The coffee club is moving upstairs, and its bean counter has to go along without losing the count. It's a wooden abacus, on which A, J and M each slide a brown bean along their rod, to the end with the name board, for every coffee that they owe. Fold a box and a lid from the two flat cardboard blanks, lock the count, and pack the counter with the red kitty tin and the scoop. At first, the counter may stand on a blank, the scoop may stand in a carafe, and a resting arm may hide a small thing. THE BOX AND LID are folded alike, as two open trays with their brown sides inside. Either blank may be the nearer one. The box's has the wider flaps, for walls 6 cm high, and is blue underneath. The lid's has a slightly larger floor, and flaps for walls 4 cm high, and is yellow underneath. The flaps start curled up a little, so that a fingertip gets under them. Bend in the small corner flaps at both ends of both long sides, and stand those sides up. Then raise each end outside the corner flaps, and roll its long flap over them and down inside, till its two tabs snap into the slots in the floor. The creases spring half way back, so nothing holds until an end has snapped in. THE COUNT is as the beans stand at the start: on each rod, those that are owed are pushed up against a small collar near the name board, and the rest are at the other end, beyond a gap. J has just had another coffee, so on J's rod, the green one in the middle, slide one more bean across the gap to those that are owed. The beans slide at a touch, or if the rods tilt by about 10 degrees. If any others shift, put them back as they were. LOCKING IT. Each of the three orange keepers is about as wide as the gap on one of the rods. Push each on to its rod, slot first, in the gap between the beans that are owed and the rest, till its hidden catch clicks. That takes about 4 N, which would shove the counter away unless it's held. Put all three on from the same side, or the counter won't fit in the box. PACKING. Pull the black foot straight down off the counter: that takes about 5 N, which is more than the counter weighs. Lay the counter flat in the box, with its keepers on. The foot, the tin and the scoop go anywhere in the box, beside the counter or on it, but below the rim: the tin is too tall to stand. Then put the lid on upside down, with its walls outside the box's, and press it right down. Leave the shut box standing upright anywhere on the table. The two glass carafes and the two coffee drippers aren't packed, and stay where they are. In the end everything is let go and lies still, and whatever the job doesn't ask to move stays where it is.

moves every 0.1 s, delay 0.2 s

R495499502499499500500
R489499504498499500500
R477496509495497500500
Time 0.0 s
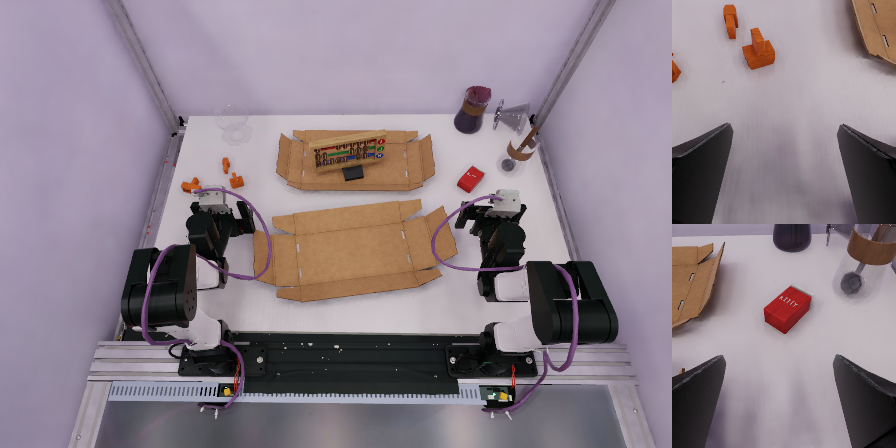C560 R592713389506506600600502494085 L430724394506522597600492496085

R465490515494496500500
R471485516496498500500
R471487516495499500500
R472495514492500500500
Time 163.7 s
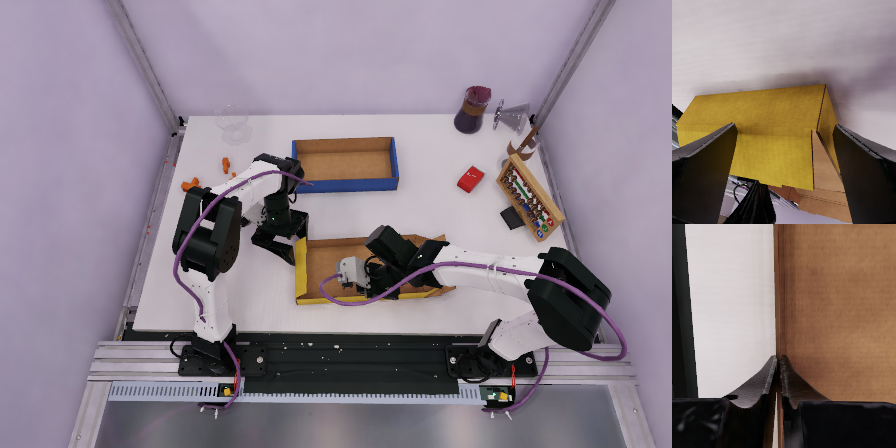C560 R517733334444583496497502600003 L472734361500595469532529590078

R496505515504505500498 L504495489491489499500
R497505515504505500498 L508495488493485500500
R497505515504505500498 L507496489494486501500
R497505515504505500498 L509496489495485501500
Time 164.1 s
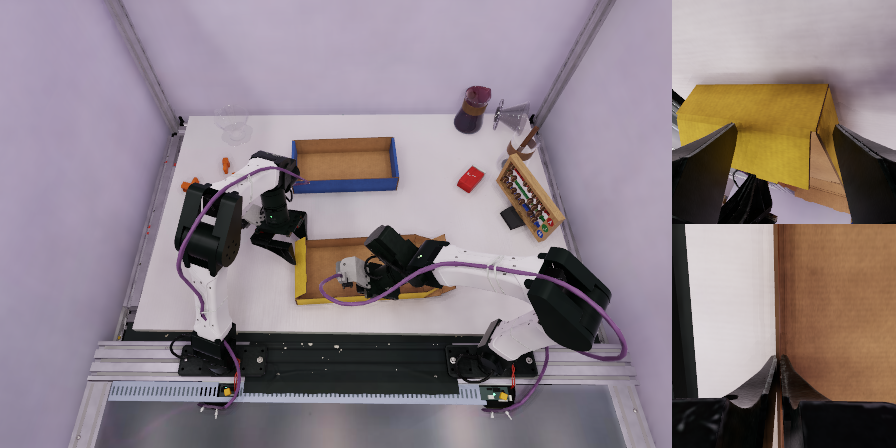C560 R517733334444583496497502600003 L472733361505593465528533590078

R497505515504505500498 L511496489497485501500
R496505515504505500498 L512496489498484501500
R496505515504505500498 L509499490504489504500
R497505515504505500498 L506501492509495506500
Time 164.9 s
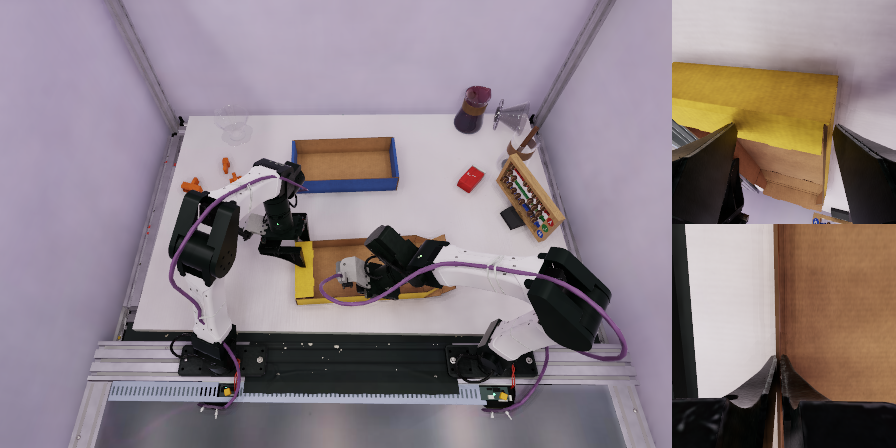C560 R517733334444583496496502600003 L476734359504597475510525596078

R497505515504505500498 L494503497503501505500
R497505515504506500498 L494503497502500504500
R496505515504505500498 L494503497501500504500
R497505515504505500498 L494503497501500504500
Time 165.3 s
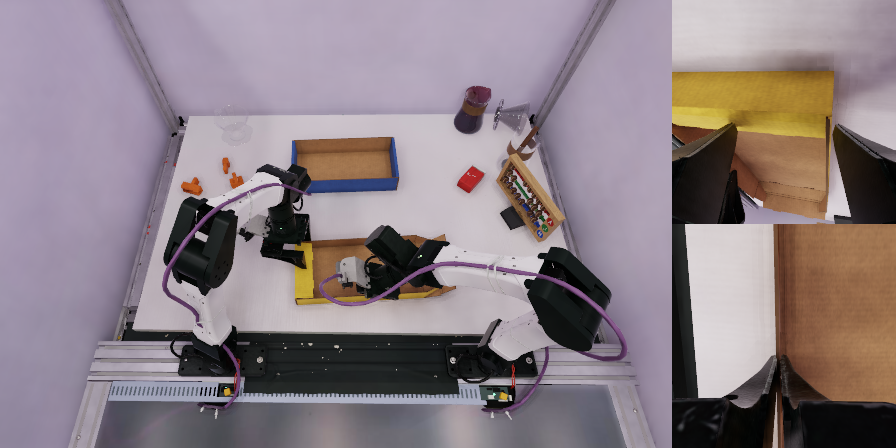C560 R517733334444583496496502600003 L476734359501598480511519598078

R497505515504506500498 L494503497501501503500
R497505515504506500498 L494503496501501503500
R497505515504505500498 L496500499508501506500
R497505515504505500498 L498498502515501508500
R497505515504505500498 L498495504521501509500
R497505515504505500498 L499493506524501508500
R497505515504505500498 L497491506525501505504
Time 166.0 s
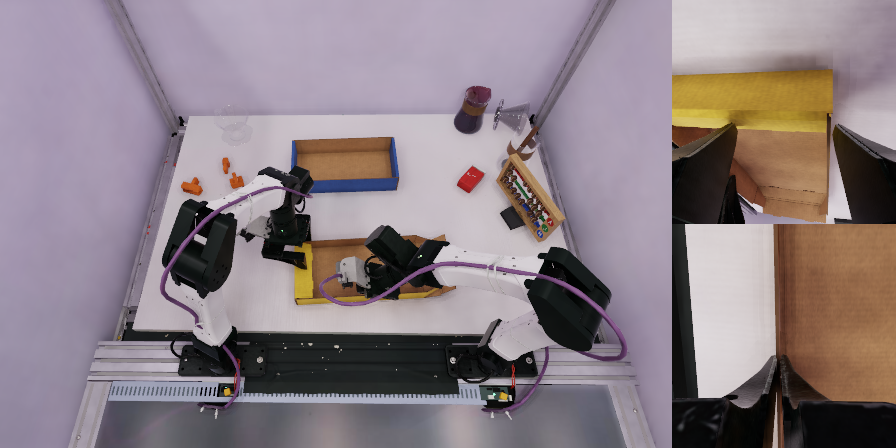C560 R517733334444583496496502600003 L477734359496599489511511599078

R496505515504505500498 L496492507527500503500
R496505515504505500498 L494493503526500501491
R497505515504506500498 L492494500525500501488
R497505516504506500498 L492496500518500501490
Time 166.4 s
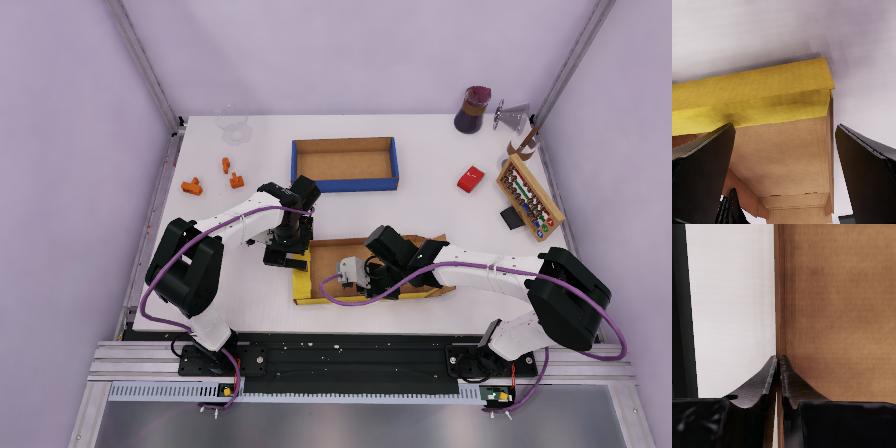C560 R517733334444583496496502600003 L478732359495599511513490599080

R497505517504507500498 L493497500513500502482
R497505517504507500498 L491499508512497503483
R496505516504507500498 L491500509512497503487
R496505516504506500498 L491499509512496503500
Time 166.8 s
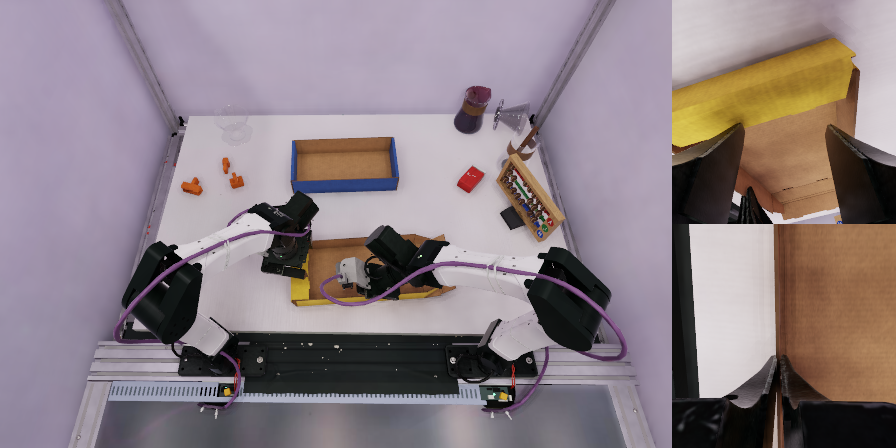C560 R517733334444583495495503600003 L478731353498598518518483597054

R496505516504507500498 L490500510504495504500
R497505517504507500498 L489501512496494505500
R496505516504507500498 L489503513489493507500
R497505516504507500498 L490503513484493506500
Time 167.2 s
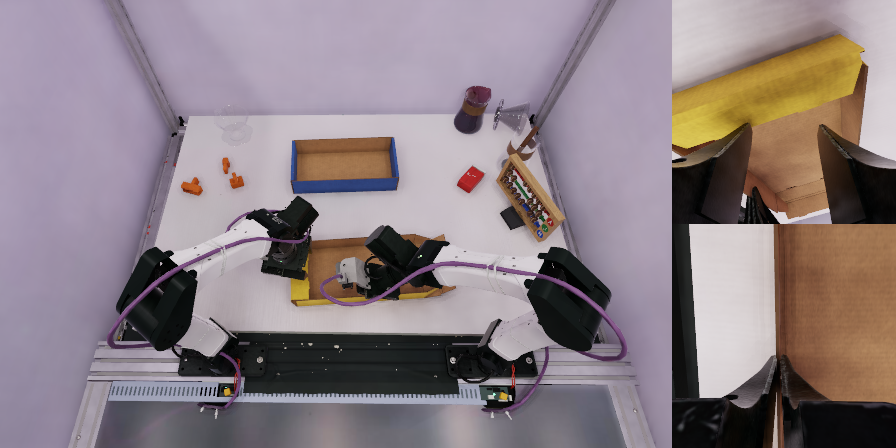C560 R517733334444583495495503600003 L478731352498598519518482597053

R496505516504507500498 L489503511482493506495
R497505517504507500498 L489502508481494506495
R497505517504507500498 L489501505487496505500
R497505517504507500498 L489501504493498505500
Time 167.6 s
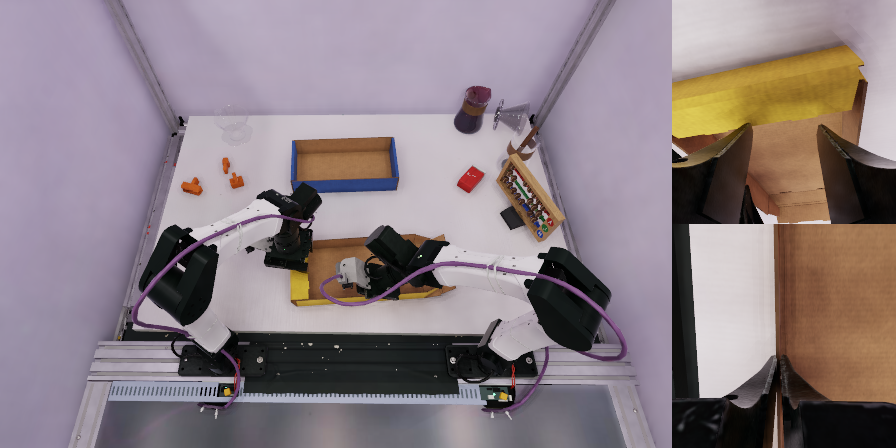C560 R517733334444583495495503600003 L478732354494600498513502599049

R496505516504507500498 L488500503499498504500
R496505516504506500498 L488500504501498504500
R496505516504506500498 L488501506502498504500
R497505517504507500498 L488501508502498504500
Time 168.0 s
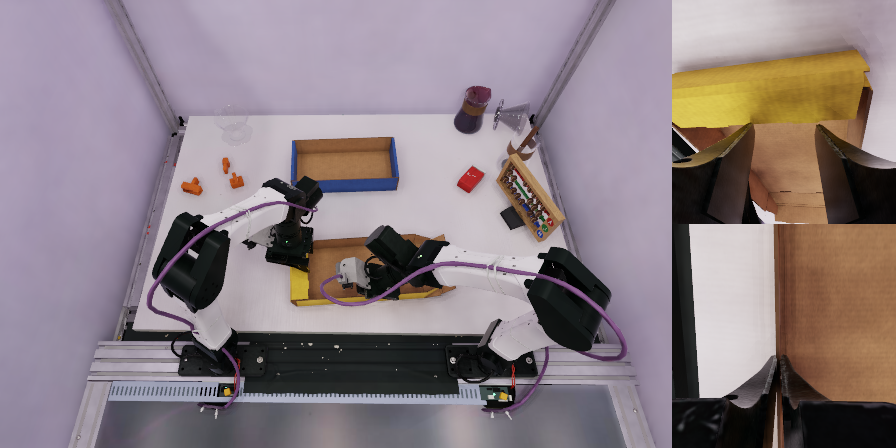C560 R517733334444583495495503600003 L478732353494599490512510599049

R496505516504507500498 L488501508503498504500
R496505516504507500498 L488501508503498505500
R496505516504507500498 L488501509503498505500
R497505517504507500498 L488501509503498505500
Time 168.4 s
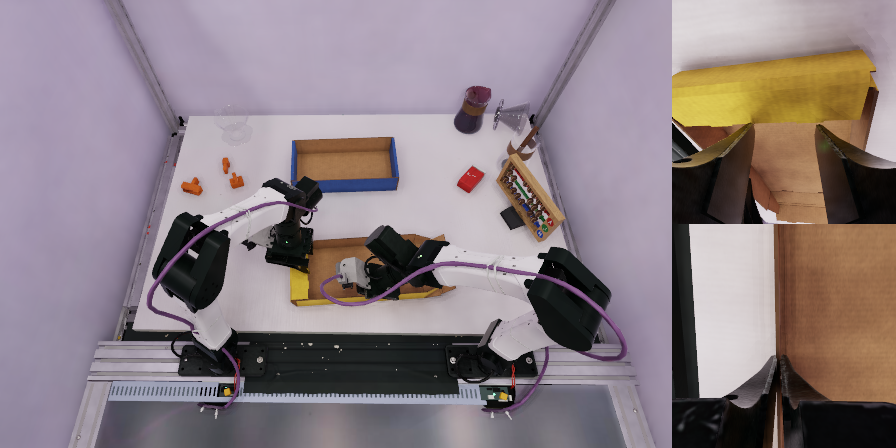C560 R517733334444583495495503600003 L478732352494599490513511599049

R497505517504507500498 L486491508507499504500
R497505517504507500498 L485481506510499504500
R496505516504507500498 L481477507510507503500
R496505516504506500498 L477476509510514503500
R496505516504507500498 L474482512509521504500
R497505517504507500498 L473487515508524505500
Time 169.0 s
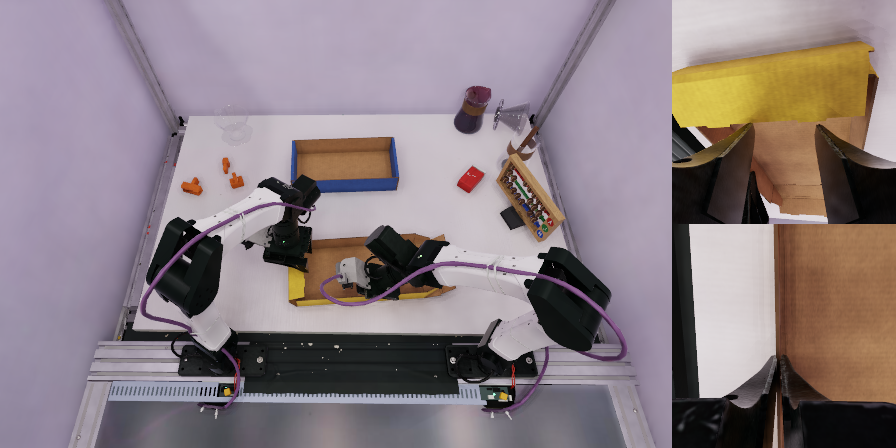C560 R517733334444583495495503600003 L477727351496600493518507598049

R496505516504507500498 L476489517511526504500
R497505516504507500498 L480491518514527502500
R496505516504507500498 L482493517516527501500
R497505517504507500498 L483495519517527500500
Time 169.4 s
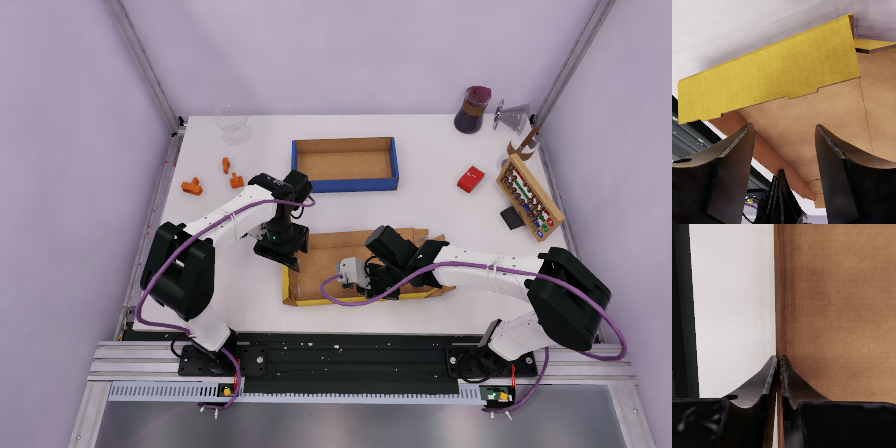C560 R517733334444583495495503600003 L473725351496600495540506591049

R497505517504507500498 L483499518517526501500
R497505517504507500498 L484501519517526501500
R496505516504507500498 L485502520518526500500
R496505516504506500498 L486500521518526500500
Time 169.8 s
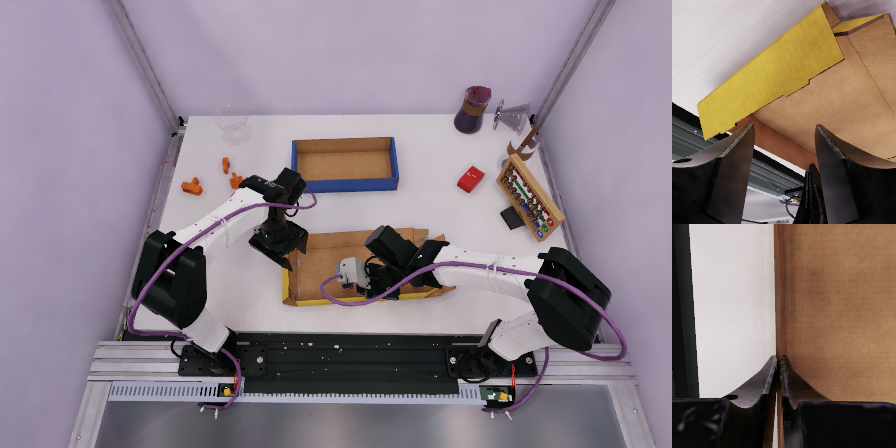C560 R517733334444583495495503600003 L471724352500600503563498578049

R496505516504507500498 L487499521518526499500
R497505516504507500498 L489499521518526498500
R496505516504507500498 L489499520518526498500
R497505517504507500498 L490499520518525497500
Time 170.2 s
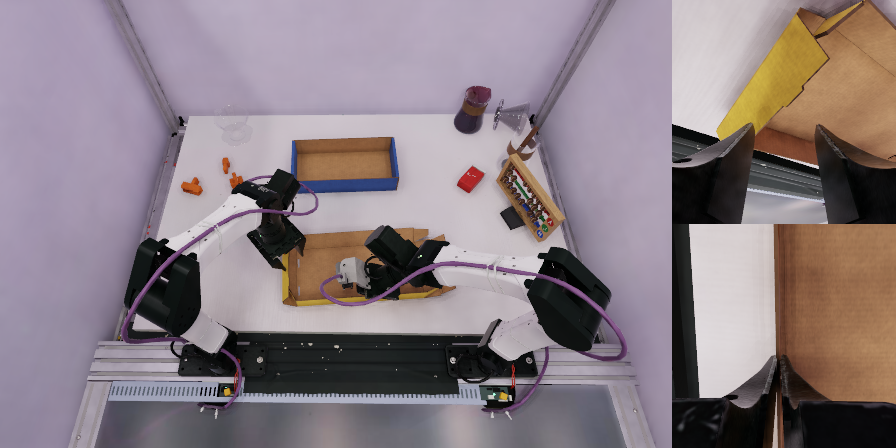C560 R517733334444583495495503600003 L469725353505599511581489558049

R497505517504507500498 L491498521518525497500
R497505517504507500498 L491498521518526497500
R496505516504507500498 L491498521518526497500
R496505516504506500498 L492498521518526496500
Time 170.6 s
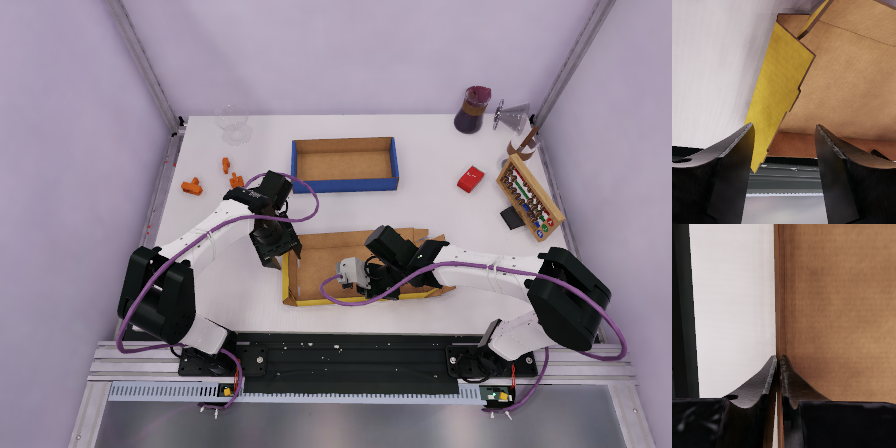C560 R517733334444583495495503600003 L467725354514598515592481535049

R496505516504506500498 L493498520516518497500
R497505517504507500498 L494497520514511498500
R496505516504507500498 L495497519512505500500
R496505516504507500498 L495496519511501500500
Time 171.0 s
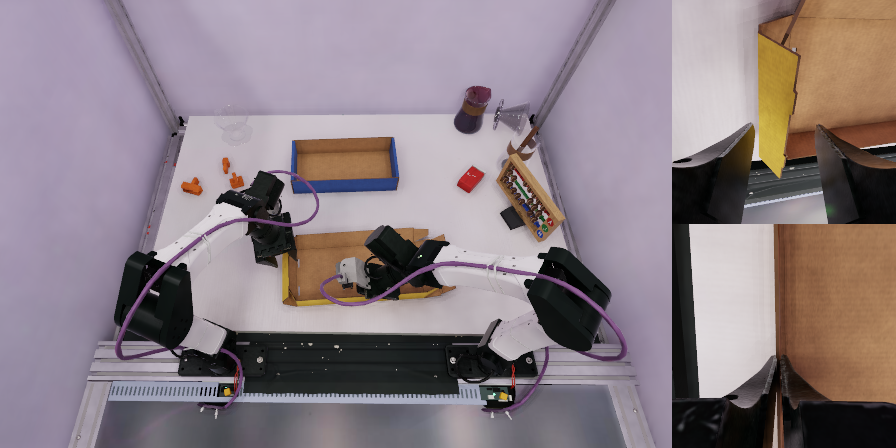C560 R517733334444583495495503600003 L467726354522596517596475513049

R496505516504507500498 L495497518510499500500
R497505517504507500498 L495497518510498500500
R497505517504507500498 L495497518509497500500
R497505517504507500498 L494497518509497501500
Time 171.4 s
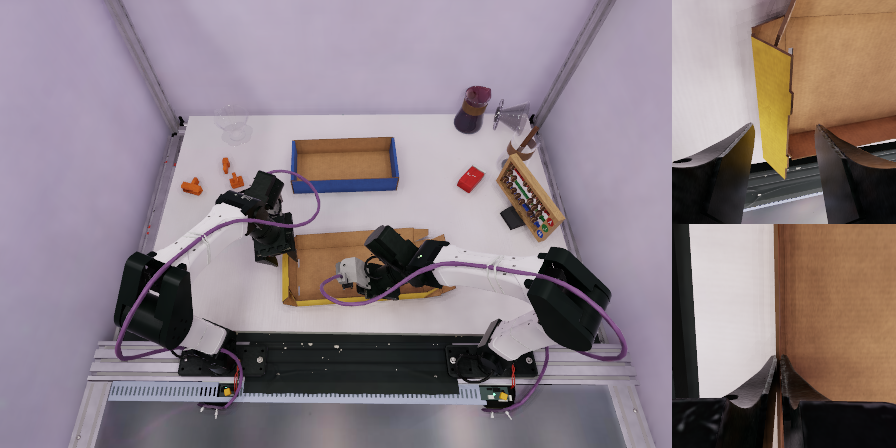C560 R517733334444583495495503600003 L467726355523596518596475510049

R496505516504507500498 L494497518509497501500
R496505516504506500498 L494497518509497501500
R496505516504507500498 L494497518509497501500
R497505517504507500498 L494497518509497501500
R496505516504507500498 L495497517509497501500
R497505516504507500498 L495498514507497501500
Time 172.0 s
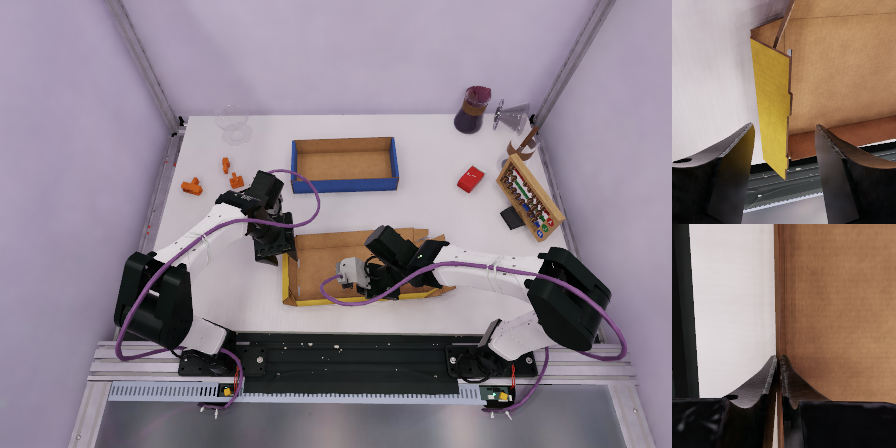C560 R517733334444583495495503600003 L467725356524595519596474510048

R496505516504507500498 L497499509505498501500
R497505517504507500498 L497501505503499501500
R497505517504507500498 L497501504
R497505517504507500498 L497501503
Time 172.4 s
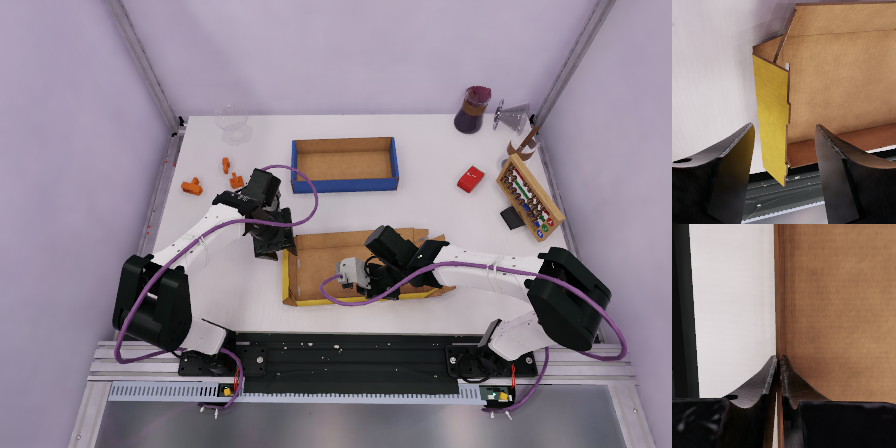C560 R517733334444583495495503600003 L467725358524594524596473510048

R496505516504507500498 L497501504
R496505516504506500498 L497501503
R496505516504507500498 L497501503
R497505517504507500498 L497501503
R497505516504507500498 L497500503
R497505516504507500498 L498500503
R496505516504507500498 L498500503
R497505516504507500498 L496500515496494504511
R497505517504507500498 L494500526491488507511
R497505517504507500498 L493500537486484509518
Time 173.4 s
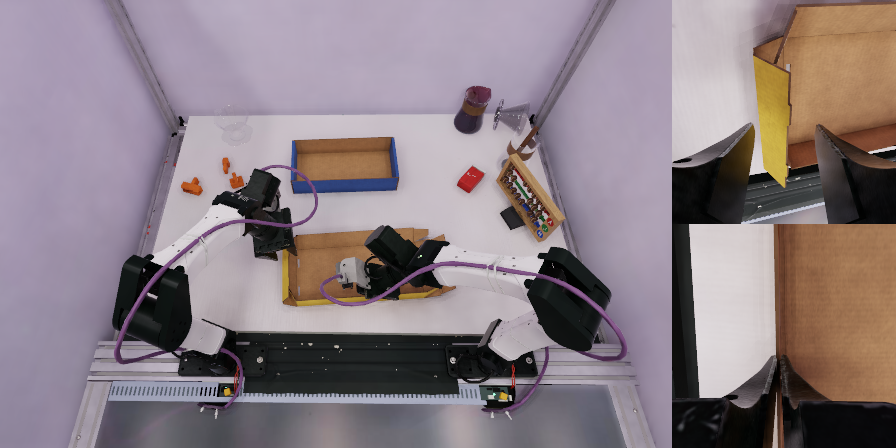C560 R517733334444583495495503600003 L466725358524594524596473509050

R497505516504507500498 L492502540483481510510
R496505516504506500498 L492509535483482515512
R496505516504506500498 L492514531484484520505
R496505516504507500498 L492523525487487521506
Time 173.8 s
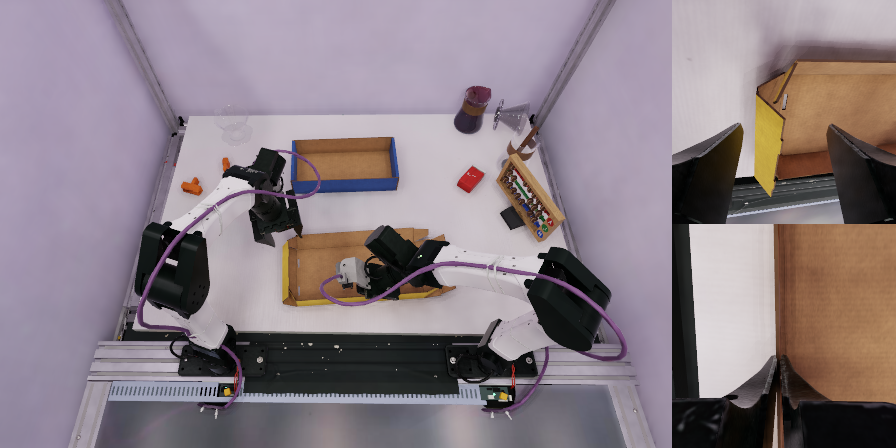C560 R517733334444583495495503600003 L466725370516597517596481522069

R496505516504507500498 L492528519489489521500
R496505516504507500498 L493534507492492516500
R497505517504507500498 L495536501495495511500
R497505517504507500498 L497526498498497507500
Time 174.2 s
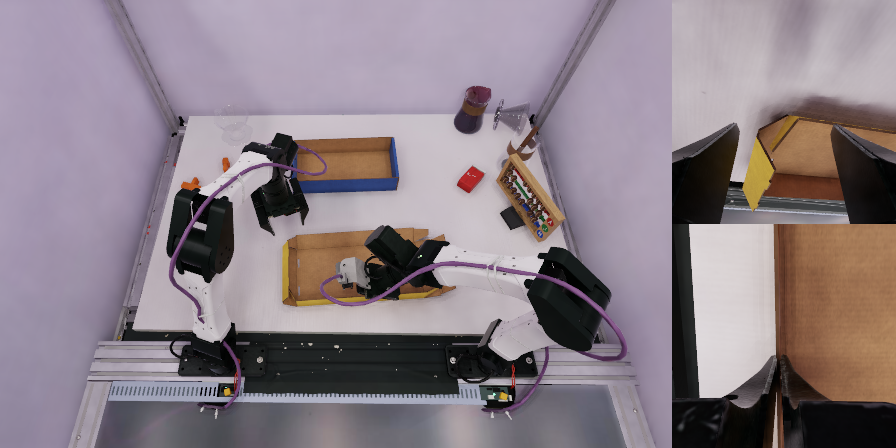C560 R517733334444583495495503600003 L464731380499600506594499534075

R497505517504507500498 L498518499499498505500
R496505516504507500498 L500509492499498505500
R496505516504506500498 L501504485499498504500
R496505516504507500498 L501502477499498504500
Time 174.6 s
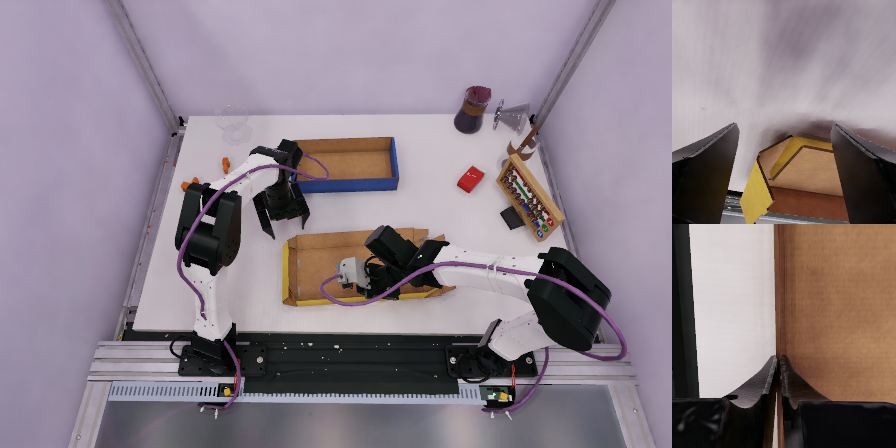C560 R517733334444583495495503600003 L464737381495600504593504536075

R497505517504507500498 L501496475500498504500
R496505516504507500498 L502489479502498503500
R497505517504507500498 L502487477
R496505516504507500498 L502490473
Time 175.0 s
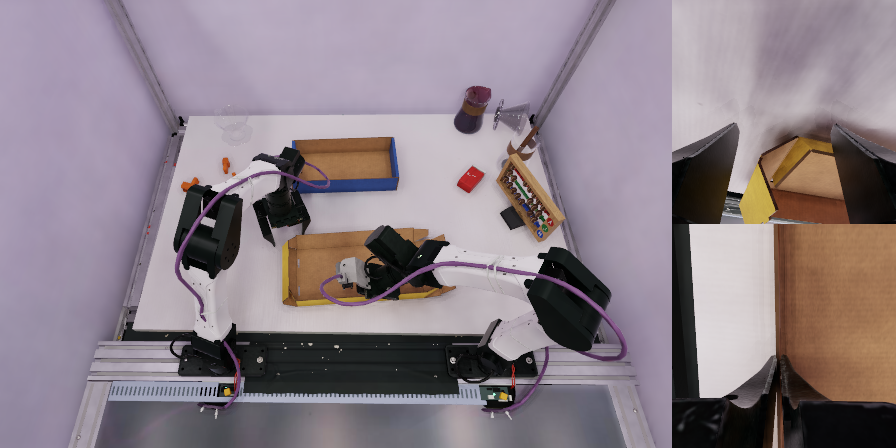C560 R517733334444583495495503600003 L464738376493600505593505537075

R497505517504507500498 L502492470498499502500
R496505516504507500498 L503496468498493499500
R497505517504507500498 L503500468500486495500
R496505516504507500498 L505502470500480494500
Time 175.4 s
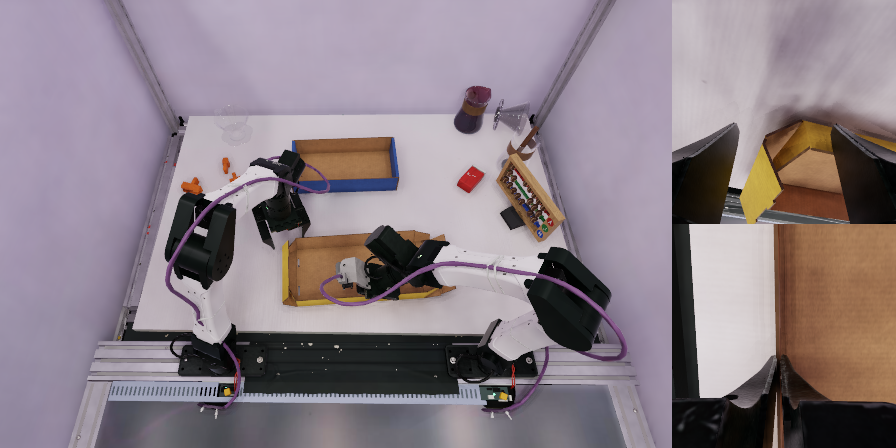C560 R517733334444583495495503600003 L464736371493599507592504538075

R497505517504507500498 L507503472500477493500
R496505516504507500498 L510503479499475496500
R497505517504507500498 L514503481497474497500
R496505516504507500498 L516502483492474499500
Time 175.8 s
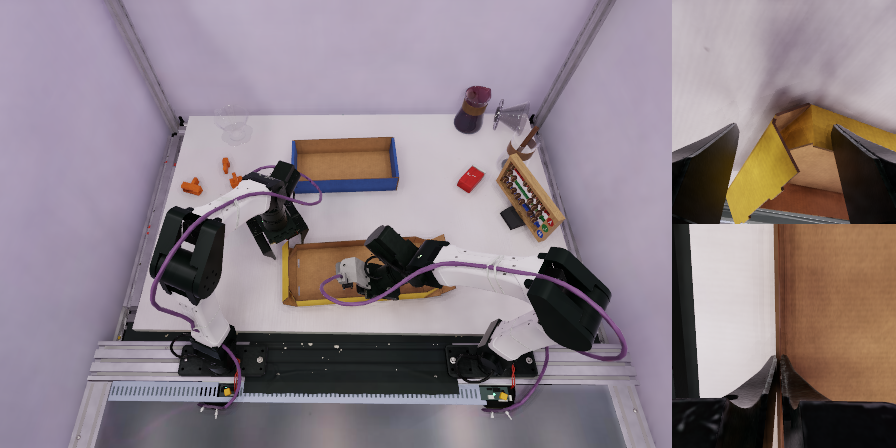C560 R517733334444583495495503600003 L464736366496599511585497553075

R497505516504507500498 L518501483489475501500
R496505516504506500498 L516499483485475503500
R497505517504507500498 L517498484483475503500
R497505517504507500498 L515500484485481502500
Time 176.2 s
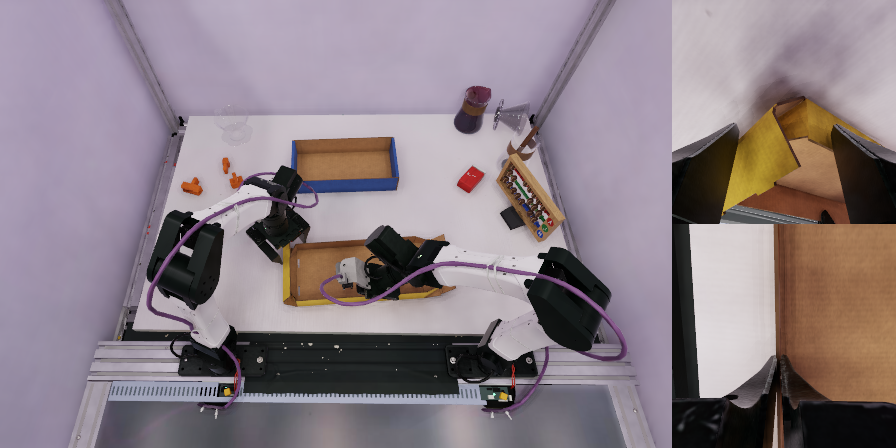C560 R517733334444583495495503600003 L467736364494600508569498573075

R496505516504507500498 L515501483485482500500
R496505516504506500498 L517500483485481497500
R496505516504506500498 L517500484485483497500
R497505517504507500498 L518500483485482496500
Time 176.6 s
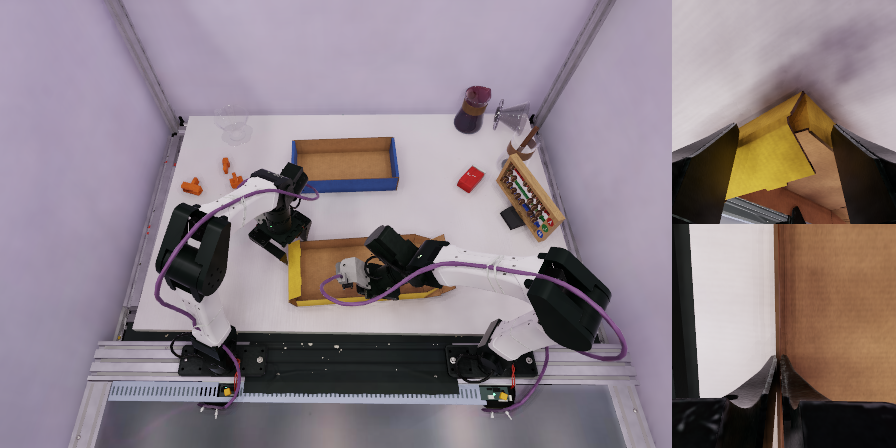C560 R517733334444583495495503600003 L469735363492600499555505583075

R496505516504507500498 L518500482485481495500
R496505516504507500498 L517500482486483495500
R496505516504507500498 L514499483488487496500
R497505517504507500498 L514499484489490496500
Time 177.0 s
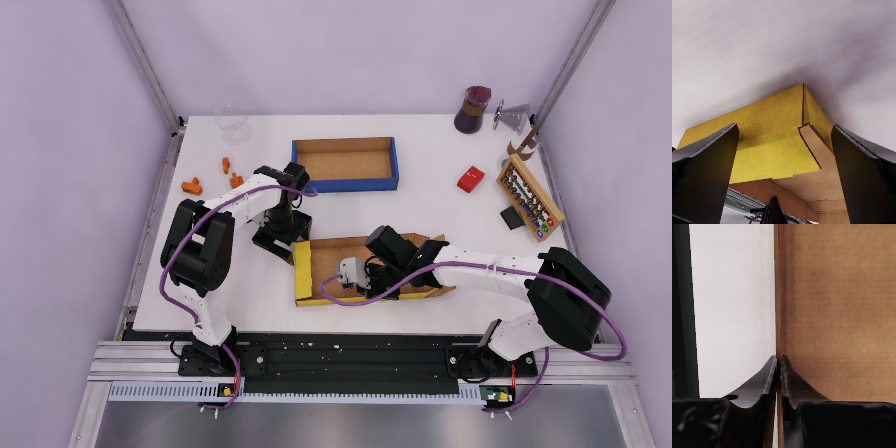C560 R517733334444583495495503600003 L471735363494600493543509590075

R497505517504507500498 L515499484489493495500
R497505517504507500498 L515499485490494495500
R496505516504507500498 L516499485490495495500
R496505516504506500498 L516499485490495495500
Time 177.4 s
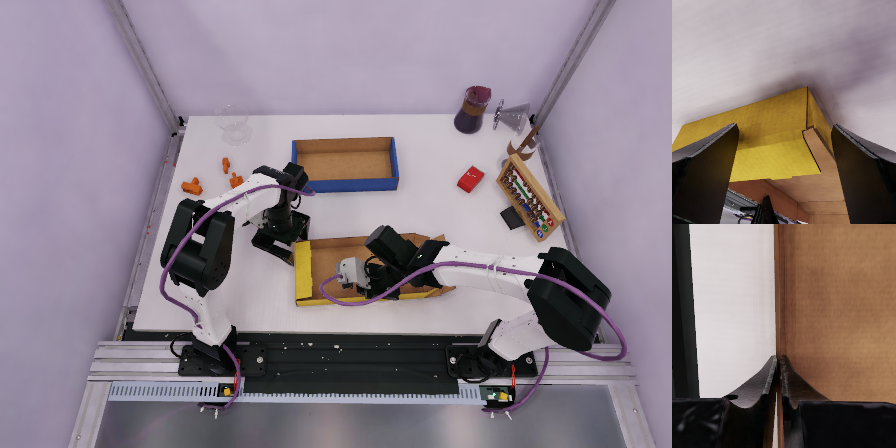C560 R517733334444583495495503600003 L471735362493599492540510591075

R496505516504507500498 L516499485490495495500
R497505517504507500498 L516499485490495495500
R496505516504507500498 L510497485482496495500
R496505517504507500498 L504495486474498496500
R496505516504507500498 L502493485472496495500
R497505517504507500498 L502491485474495494500
R497505516504507500498 L504489484481491494500
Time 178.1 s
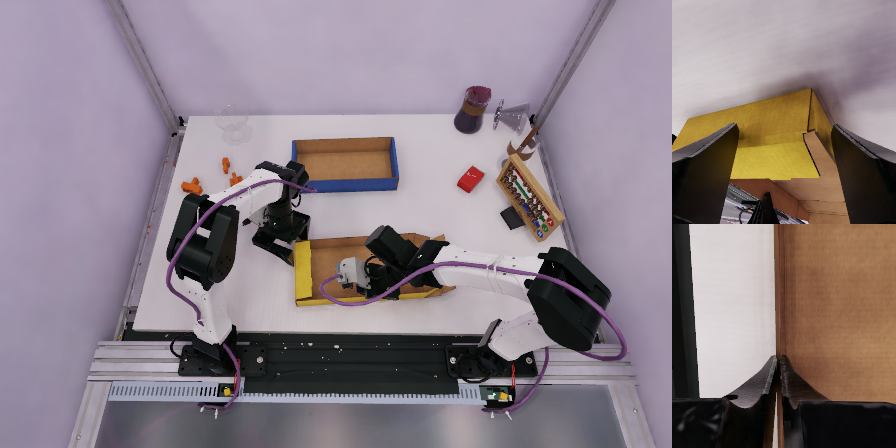C560 R517733334444583495495503600003 L471735362493598482539520590075

R497505517504507500498 L506489485484489495500
R496505516504507500498 L511492485488485497500
R497505516504507500498 L513494485489483498500
R496505516504507500498 L516495485491481499500
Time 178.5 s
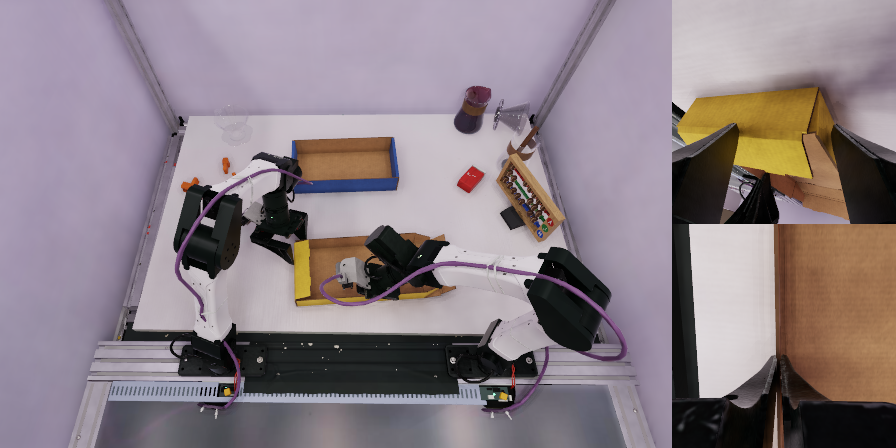C560 R517733334444583495495503600003 L471734361500595470535528589075

R497505517504507500498 L515495485492483499500
R497505517504507500498 L516497486497485500500
R497505517504507500498 L517499488502486501500
R496505516504507500498 L514502489509491504500
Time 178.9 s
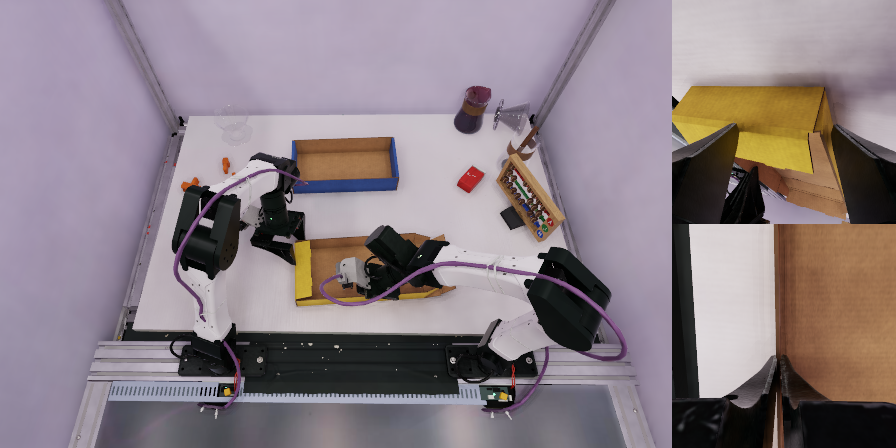C560 R517733334444583495495503600003 L471733360502595468522531592075

R496505516504506500498 L511505491514496508500
R496505516504507500498 L507505492510499508500
R497505516504507500498 L503507493505500507500
R496505516504507500498 L500507493499499505500
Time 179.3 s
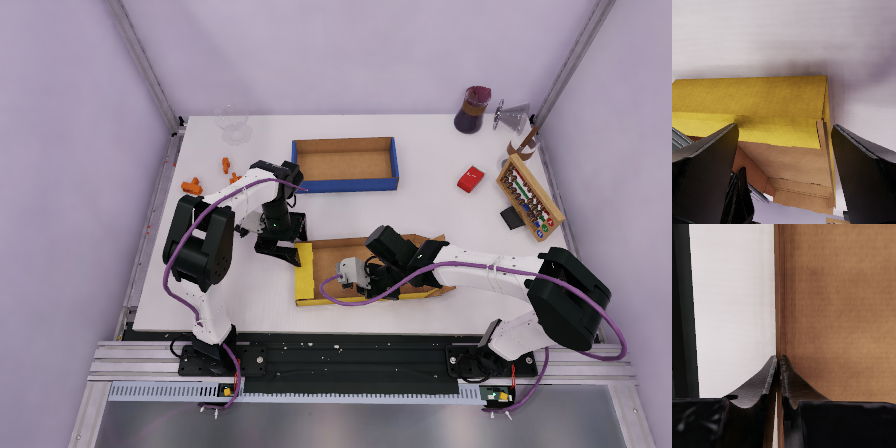C560 R517733334444583495495503600003 L475732360501598482517518597075

R497505517504507500498 L498507493498498504500
R497505517504507500498 L497507493497498504500
R497505517504507500498 L497507493498498504500
R496505516504507500498 L498506493498499504500
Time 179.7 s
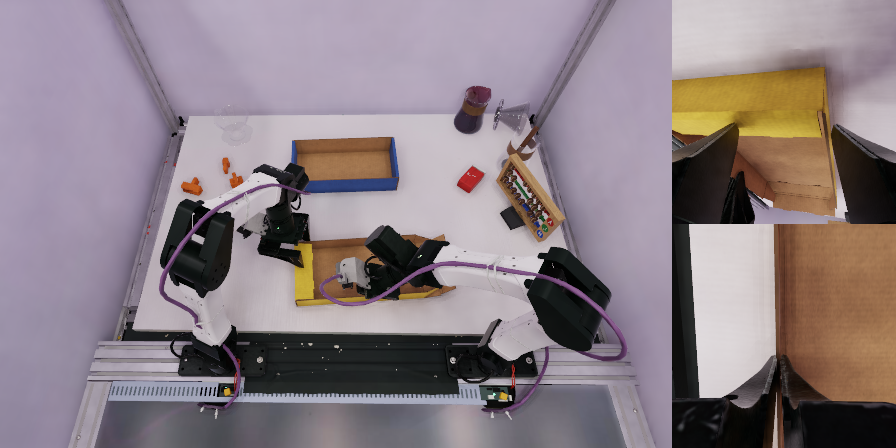C560 R517733334444583495495503600003 L475733360501599483517516597075

R496505516504506500498 L498506493498499504500
R496505516504507500498 L497505493497499504500
R497505517504507500498 L498505493497499504500
R496505516504507500498 L497503496504498506505
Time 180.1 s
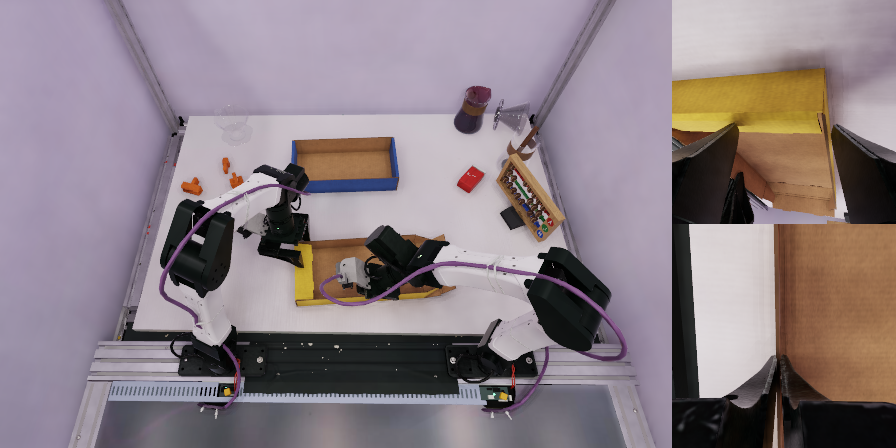C560 R517733334444583495495503600003 L475733360501599483517516597075

R497505516504507500498 L496501500511497509505
R496505516504507500498 L494498501517496510509
R497505517504507500498 L492495503521496510506
R497505517504507500498 L491494504523495507500
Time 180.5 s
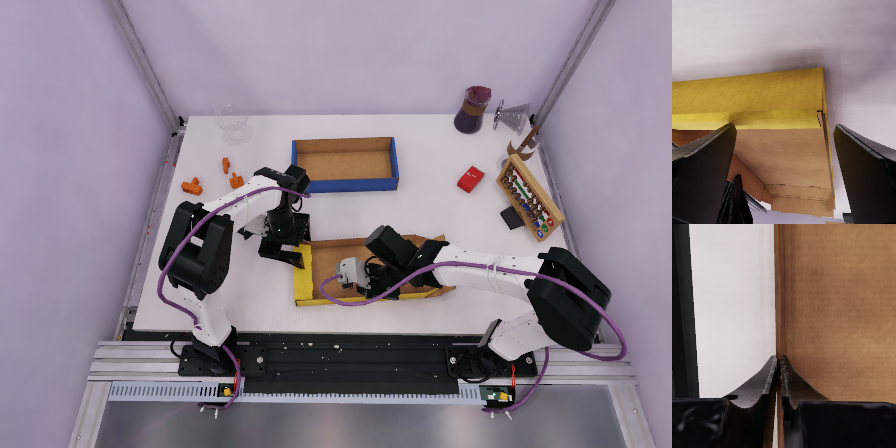C560 R517733334444583495495503600003 L476733360499599488516511598080

R497505517504507500498 L491494505524495505500
R496505516504507500498 L492497499523497503483
R496505516504506500498 L493499496521498503483
R496505516504507500498 L493502496515498504487
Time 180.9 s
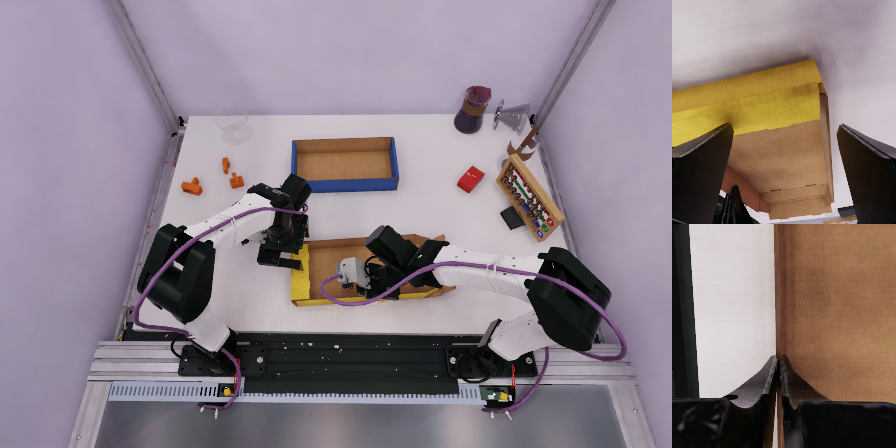C560 R517733334444583495495503600003 L475730359498599513514488598081

R497505517504507500498 L493503498511498504482
R496505516504507500498 L493506497506498505483
R497505516504507500498 L493507495505498504487
R496505516504507500498 L494505496504498504500
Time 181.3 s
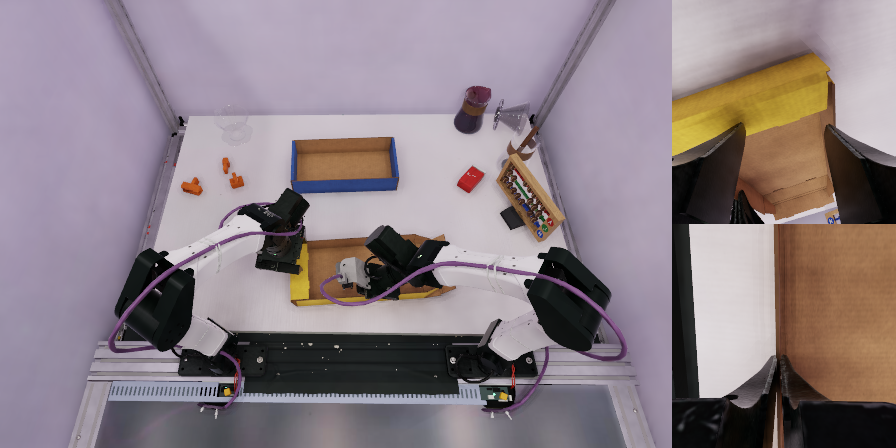C560 R517733334444583495495503600003 L474730356499597524515476596052

R497505517504507500498 L493506497496497505500
R497505517504507500498 L493508497487496507500
R497505517504507500498 L493509497480495508500
R496505516504507500498 L493509495475495507500
